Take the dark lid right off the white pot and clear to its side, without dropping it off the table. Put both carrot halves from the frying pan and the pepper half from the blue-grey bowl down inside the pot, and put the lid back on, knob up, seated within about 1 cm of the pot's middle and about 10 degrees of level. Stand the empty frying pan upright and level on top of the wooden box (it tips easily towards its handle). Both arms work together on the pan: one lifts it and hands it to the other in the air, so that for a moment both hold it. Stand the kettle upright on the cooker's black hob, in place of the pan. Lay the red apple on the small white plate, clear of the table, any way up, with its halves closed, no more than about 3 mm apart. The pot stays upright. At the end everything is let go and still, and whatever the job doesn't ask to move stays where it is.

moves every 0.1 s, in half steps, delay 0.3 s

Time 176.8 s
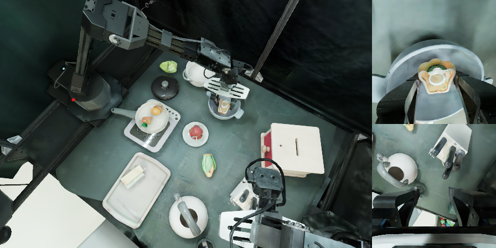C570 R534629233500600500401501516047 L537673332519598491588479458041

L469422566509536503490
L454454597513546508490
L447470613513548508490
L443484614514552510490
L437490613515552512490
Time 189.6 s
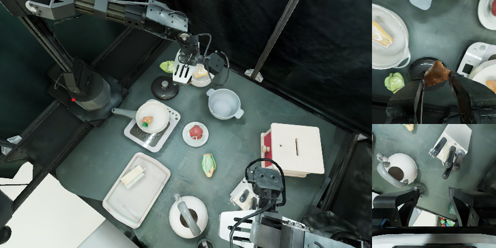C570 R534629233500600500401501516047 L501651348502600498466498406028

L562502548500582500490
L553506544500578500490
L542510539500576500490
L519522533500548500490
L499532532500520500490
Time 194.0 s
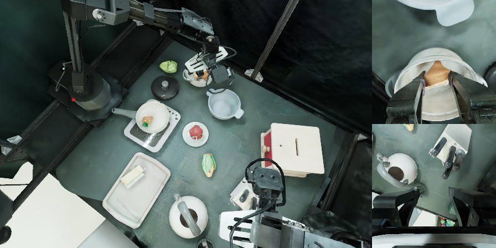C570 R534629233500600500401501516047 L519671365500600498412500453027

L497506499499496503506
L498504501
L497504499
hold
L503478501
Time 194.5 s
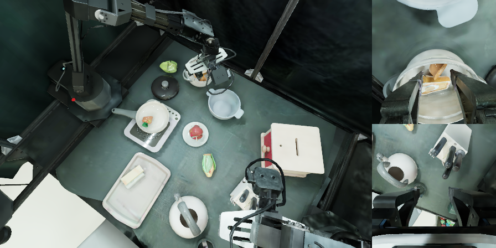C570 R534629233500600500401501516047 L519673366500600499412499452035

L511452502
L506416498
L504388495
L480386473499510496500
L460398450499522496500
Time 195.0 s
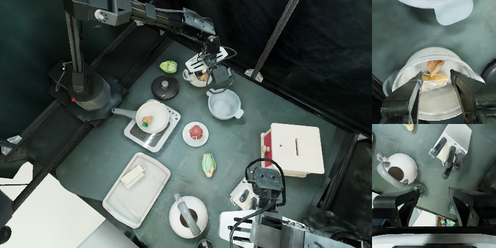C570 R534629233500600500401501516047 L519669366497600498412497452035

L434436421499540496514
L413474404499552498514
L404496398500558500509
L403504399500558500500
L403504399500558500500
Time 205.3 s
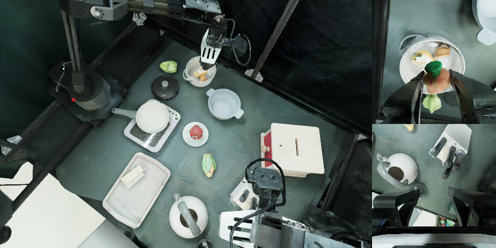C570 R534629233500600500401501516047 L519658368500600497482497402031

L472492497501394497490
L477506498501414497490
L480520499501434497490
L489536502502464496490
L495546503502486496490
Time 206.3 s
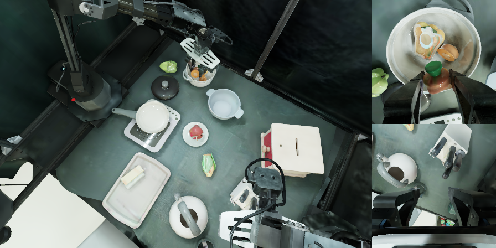C570 R534629233500600500401501516047 L511668364504600498572496430031

L499502506501500502507
L498500504501500502506
L500498507
L502496506
L502496506
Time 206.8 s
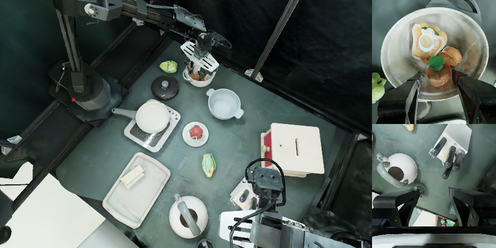C570 R534629233500600500401501516047 L510671364503600498572496430039

L504476507
L513452508
L507422507
L503398508
L463416495503526493509
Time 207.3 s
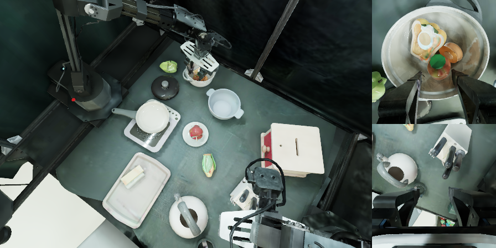C570 R534629233500600500401501516047 L510670364502600498572497430039

L426444486503552493509
L396474477502566496506
L387488473502566496500
L395500475502558499500
L405508476502550499500
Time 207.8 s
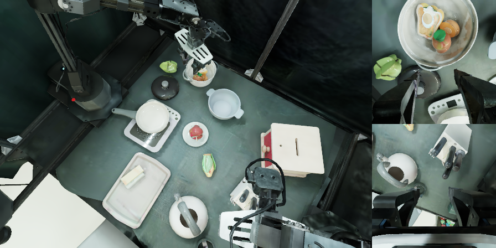C570 R534629233500600500401501516047 L502657363502600498557497418047

L426518482502532499500
L442524485502514499500
L468518492
L487510494
L497504499
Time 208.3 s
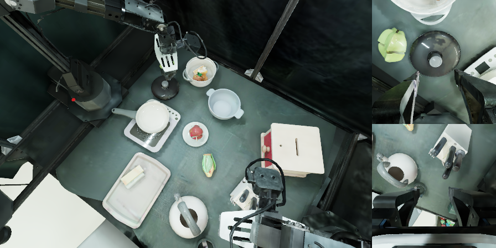C570 R534629233500600500401501516047 L482658359503600497525496403047

hold
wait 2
L500528500
L499556498
L499570498
L499568498
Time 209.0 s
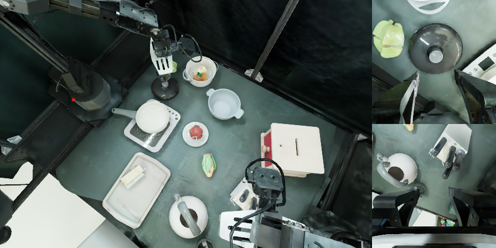C570 R534629233500600500401501516047 L479660358503600497524497403047

L497560499
L497556499
L499536498
L497518499
L497506499499502503460
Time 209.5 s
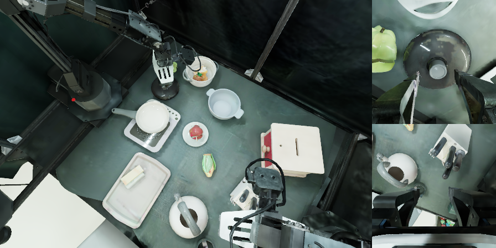C570 R534629233500600500401501516047 L479673358504600498524497403047

L497504499499502503460
L497504499499502503465
L497502499501502502475
L497502499501502502475
L497502499501500502475
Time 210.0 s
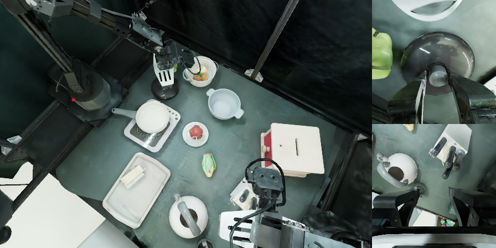C570 R534629233500600500401501516047 L479676358503600497523497403026

L503478501
L508454502
L512416504
L514392503
L514378503
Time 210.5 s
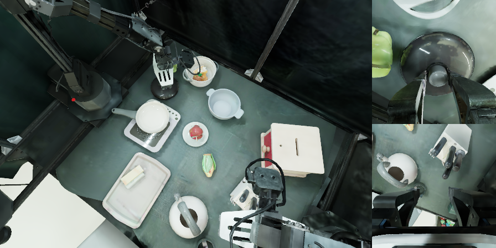C570 R534629233500600500401501516047 L478675358502600498523497403026

L517374503
L551402517
L585432528
L607464540
L616482546
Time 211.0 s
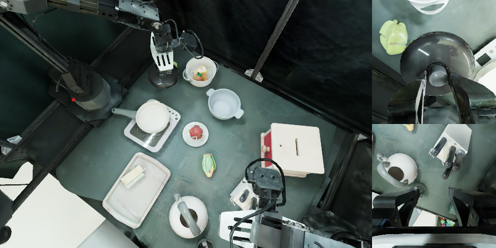C570 R534629233500600500401501516047 L480653359501600498523498403026

L619490547
L618490549
L595504539
L572516529
L544528519
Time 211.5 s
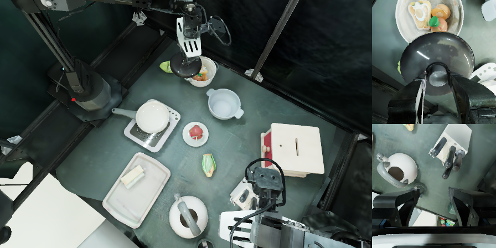C570 R534629233500600500401501516047 L503647366501600498522498403026

L525532512
L514518510
L505506508
L501500504
L501496504
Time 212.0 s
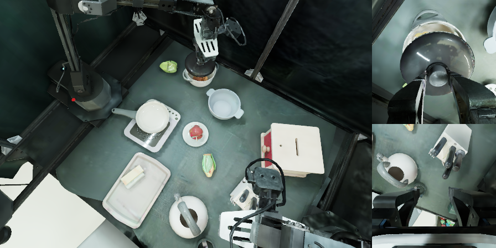C570 R534629233500600500401501516047 L514654370501600498522498403026

L499496506
L499496506
L501496504
L499496506
L501496504
L499496503
L501496502
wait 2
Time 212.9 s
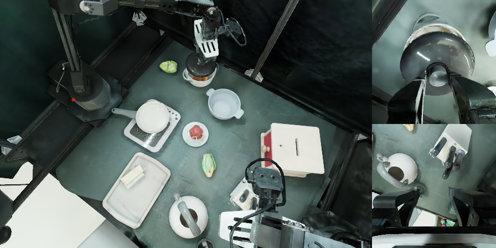C570 R534629233500600500401501516047 L514654371502600498523498403026

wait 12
L502514499
L504528499
L503538498
L499542498
L499542498
L498540497
L498532497
L496524498
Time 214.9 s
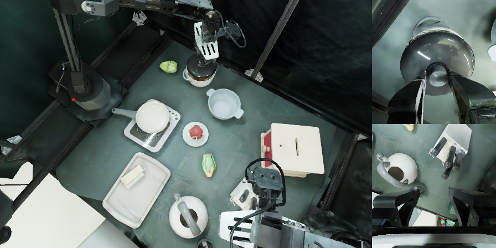C570 R534629233500600500401501516047 L515658371504600499523498403026

L497516499
L496514498
L496514498498500504521
L496514498498500504521
L496512498498500501518
L496510498
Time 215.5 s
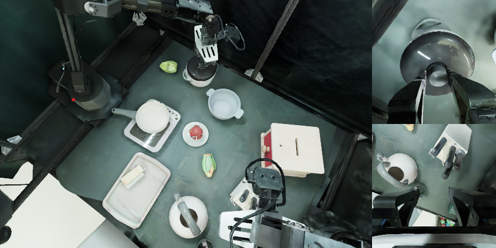C570 R534629233500600500401501516047 L515661371504600498523498403026

L497508499
L500506500
L498506501
L503482501
L507458500
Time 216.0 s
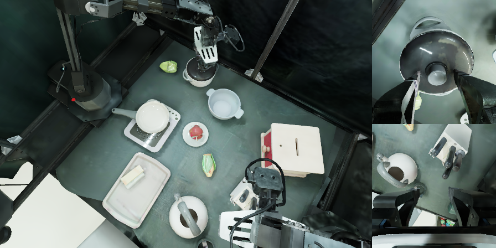C570 R534629233500600500401501516047 L515662371503600498523497403045

L495430492501502497500
L480410480501504494500
L449430455502510484500
L418466434501516480500
L406490418501520476500
L402498416500520474500
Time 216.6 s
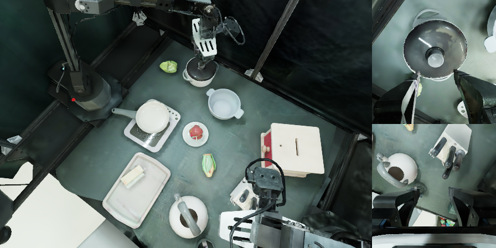C570 R534629233500600500401501516047 L512651369504600498522497403045

L400504417501518476500
L400506420501518476500
L398508421501520476500
L398510421501518476500
L398512421500518478500
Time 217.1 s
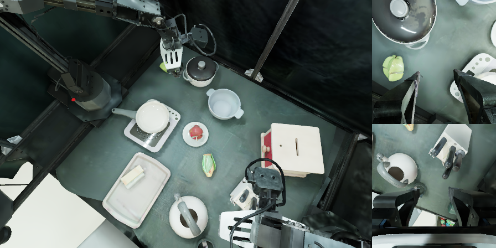C570 R534629233500600500401501516047 L491648354522597497508495400045

L398514421501518480500
L399512423501520480500
L399512423503522479500
L407518434505520482500
L416522445507520486500
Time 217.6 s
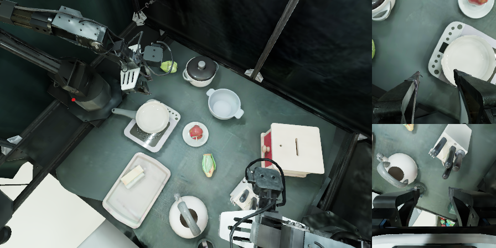C570 R534629233500600500401501516047 L468647337542591493494495400045

L433530467509514492500
L448532479509510496500
L473524496509502499500
L491514501509502499500
L503508508509500499500
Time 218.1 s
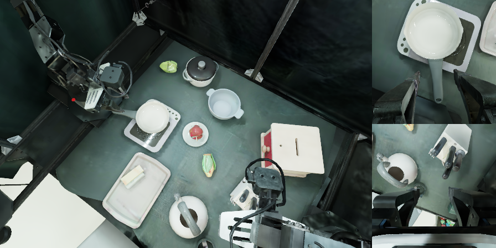C570 R534629233500600500401501516047 L449651323551585486483494402045

L503506505507500500500
L502508506507500500500
L502506503507500500500
L502506503507500500500
L502506503507500500500
L502506503507500500500
L502506503507500500500
L502506503507500503500
L501506502506500501500
L502506503507500500500
L501506502507500500500
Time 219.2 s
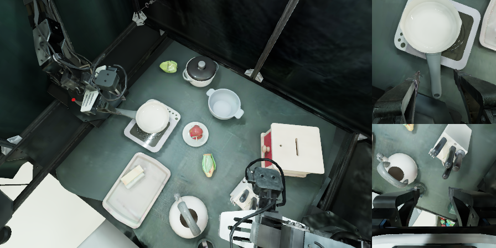C570 R534629233500600500401501516047 L447652323552585486482495402045

L501506502507500500500
L501506502507500500500
L502506503506500501500
L502506503507500500500
L501506502508500502500
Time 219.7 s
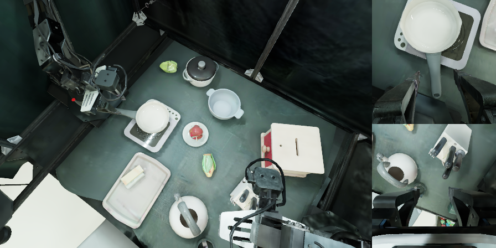C570 R534629233500600500401501516047 L447652323552585486483495402045

L502506503508500502500
L502508503508500502500
L501508502508500502500
L502506503507500500500
L501508502508500502500
L501506502507500500500
L501532504508498502500
L501560504508498502500
L502572506508500502500
L502570506508500502500
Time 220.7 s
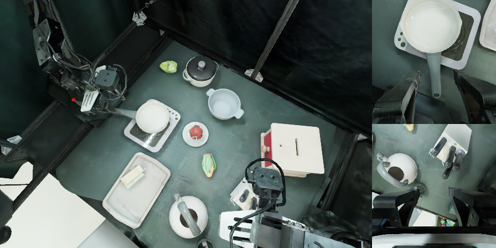C570 R534629233500600500401501516047 L447653323552585486483494402045

L500564507508500502500
L501560509510500501500
L501540509510500501500
L500522507508502502500
L498514508508502502460
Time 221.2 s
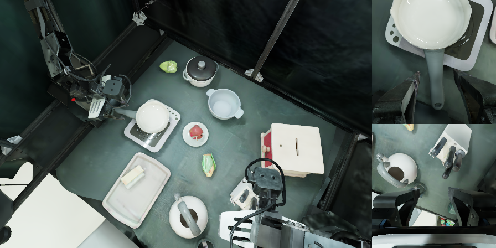C570 R534629233500600500401501516047 L446665323551585486484494401045

L498512508508500502460
L500510507510500501467
L500510507508500502480
L498508508508502502480
L498510508508500502480
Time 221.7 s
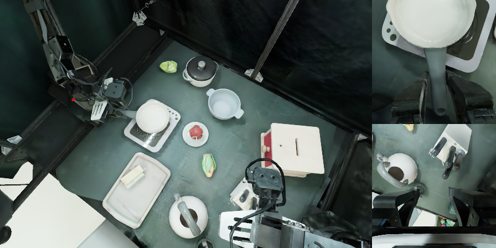C570 R534629233500600500401501516047 L447668323552585487484494401020

L503488505508500502490
L507468503508500502490
R500496526 L509442499
R502494554499500503500 L511424495
R500492588 L539428486
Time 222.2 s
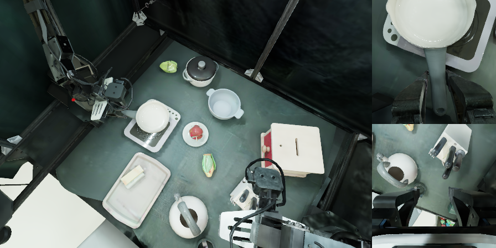C570 R534629233500600500401501516047 L447667323551585488484496401020

R498490606501502504500 L564440477
R498490614 L588454474
R499488615502502506500 L595464466
R499486615502502506500 L600468463
R497486616 L600470463
